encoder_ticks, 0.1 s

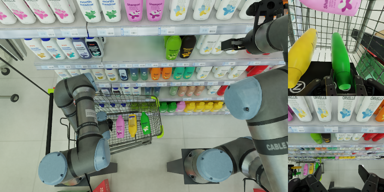R joints -72 -54 -111 -78 80 15, 376 -372 421, 47 -3 -88, -1 -100 3, 88. L joints -73 -197 -104 26 109 92, 274 343 -554, -19 29 -94, -96 -25 11, 40. Camera -4 -48 948, 37 1 -93, -2 -100 -1
1224,1433,784,1159,2963,2217,88,1220,-198,861,2345,3290,3099,40

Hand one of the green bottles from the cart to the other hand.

1224,1433,784,1159,2963,2217,88,1214,-190,852,2345,3290,3093,0
